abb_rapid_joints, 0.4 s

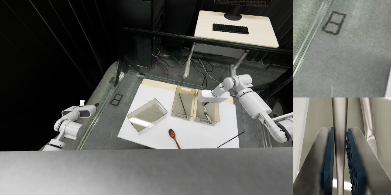R joints -56 68 66 -59 27 74 14, 538 -404 90, 22 -2 -97, -10 -100 0, 8. L joints -82 -91 104 -98 18 44 -21, 524 411 132, 75 0 -67, 1 -100 1, 94. Torso joints 283. Base. Camera 60 -1 887, 56 2 -83, -1 -100 -3
T_ROB_R: MoveAbsJ [-56.4,68.2,66.2,-59.3,27.2,73.6,13.8], vmax, fine, tool0;
T_ROB_R: g_MoveTo 8.3;
T_ROB_L: MoveAbsJ [-81.5,-91.1,104.3,-98.4,18.1,44.1,-21.4], vmax, fine, tool0;
T_ROB_L: g_MoveTo 94.0;
Set_torso [283.0];
Set_base [0.0,0.0,0.0];

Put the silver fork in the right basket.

T_ROB_R: MoveAbsJ [-54.7,73.7,68.5,-40.0,24.4,59.3,7.9], vmax, fine, tool0;
T_ROB_R: g_MoveTo 0.0;
